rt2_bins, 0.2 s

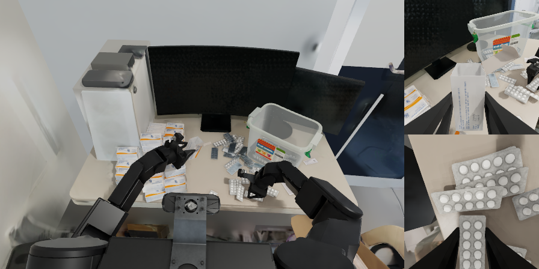R 494 -220 21, 7 32 -95, 96 -29 -3, 33. L 552 45 230, 68 -68 -26, -73 -67 -16, 39. Camera -124 -22 945, 73 2 -69, 4 -100 1

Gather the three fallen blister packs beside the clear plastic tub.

0 127 118 133 129 128 116 184 128 128 128 128 128 128 161
